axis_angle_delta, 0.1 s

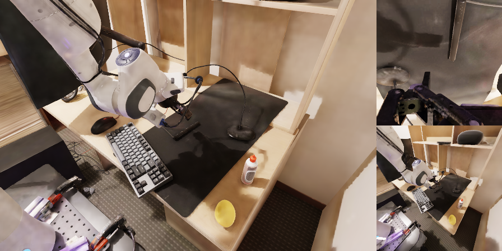R 597 -61 133, 54 -5 -84, 18 98 6, 88. Camera 89 -464 619, 61 45 -65, 58 -81 -1

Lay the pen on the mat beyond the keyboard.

position: -0.6 0.3 0.4; rotation: 0.08 -0.08 0.99 0.4; gripper: 8.8
